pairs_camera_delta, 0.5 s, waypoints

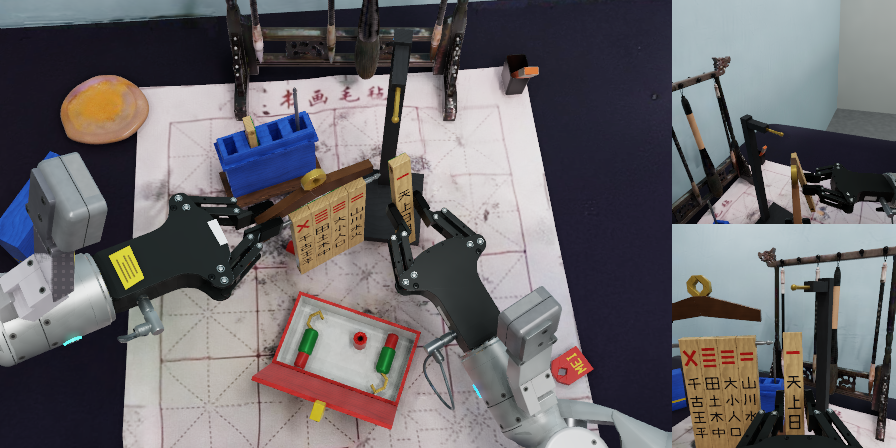R 67 -12 710, -49 -85 21, 87 -46 19, 18. L -57 -3 622, 84 -35 41, 50 79 -35, 8. Camera 808, 0 -41 -91

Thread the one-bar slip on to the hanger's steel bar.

R: position x=-8 y=+4 z=+0 rotation rx=-0.4 ry=-0.4 rz=-0.9 grip=-18 | L: position x=+0 y=+0 z=+0 rotation rx=-0.1 ry=-0.1 rz=+0.0 grip=-8
